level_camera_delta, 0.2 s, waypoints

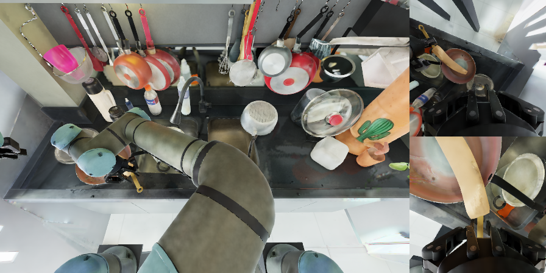R -297 684 242, 29 96 -4, 76 -21 61, 34. L -614 491 249, 2 95 32, -93 14 -35, 26. Camera 758, 1 83 55, 100 -2 0

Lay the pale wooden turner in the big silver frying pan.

R498495500500500500501 L500500500500500500501
